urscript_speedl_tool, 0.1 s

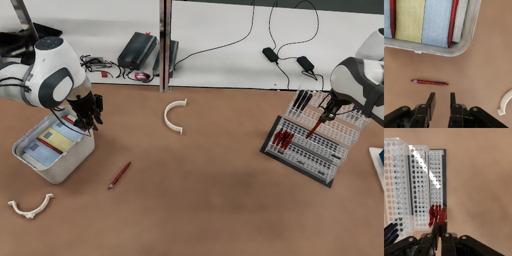R 513 758 594, -3 100 0, -49 -1 -87, 9. L -254 860 592, 17 99 1, 36 -7 93, 25. Camera 1097, 7 82 57, 100 -9 0

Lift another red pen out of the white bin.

speedl(in_tool([-0.024, -0.013, 0.144, -0.02, -0.02, -0.02]), a=5) # right
rq_move(255) # right
speedl(in_tool([0.073, 0.003, 0.012, 0.11, 0.17, 0.16]), a=5) # left
rq_move(182) # left
